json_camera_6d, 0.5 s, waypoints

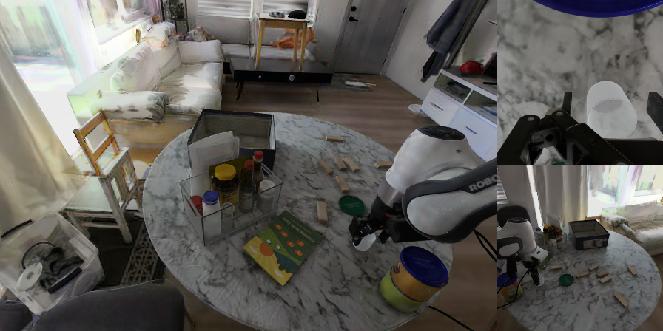R 322 203 648, -7 77 63, -99 3 -15, 75. Camera 578, 7 -78 -62
{"arm": {"position": [0.322, 0.203, 0.648], "rotation": [0.132, 0.634, -0.762, -0.989, 0.029, -0.147], "gripper": 0.075}}

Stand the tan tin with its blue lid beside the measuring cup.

{"arm": {"position": [0.331, 0.133, 0.580], "rotation": [0.230, 0.621, -0.749, -0.971, 0.096, -0.219], "gripper": 0.089}}
